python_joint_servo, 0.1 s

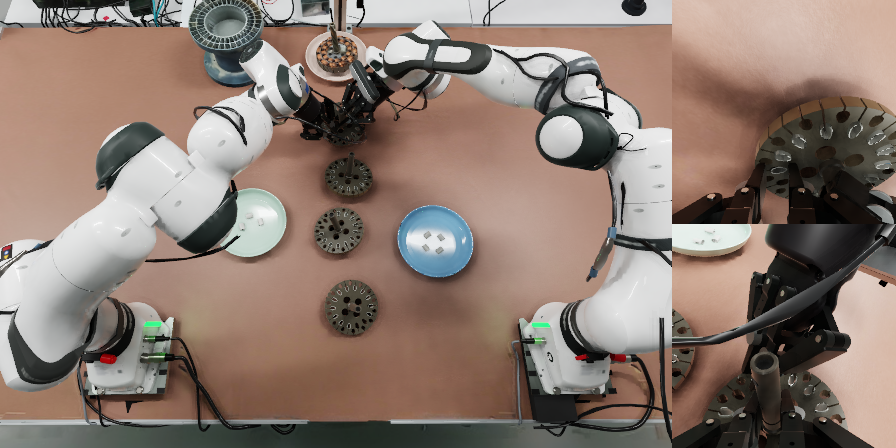R joints 12 63 29 -72 27 134 -116, 589 4 56, -23 67 -70, 87 47 17, 18. L joints 111 -56 -139 -90 -82 126 -38, 557 37 33, -4 -49 -87, 78 -56 28, 21. Camera -93 25 1043, 34 0 -94, 0 -100 0
right.servo_j([0.201, 1.094, 0.510, -1.254, 0.480, 2.336, -2.029])
right.gripper.move(0.018)
left.servo_j([1.943, -0.982, -2.425, -1.576, -1.428, 2.192, -0.661])
left.gripper.move(0.021)

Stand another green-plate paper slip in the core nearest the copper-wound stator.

right.servo_j([0.204, 1.097, 0.508, -1.252, 0.478, 2.334, -2.026])
right.gripper.move(0.000)
left.servo_j([1.898, -0.909, -2.382, -1.654, -1.402, 2.176, -0.660])
left.gripper.move(0.020)
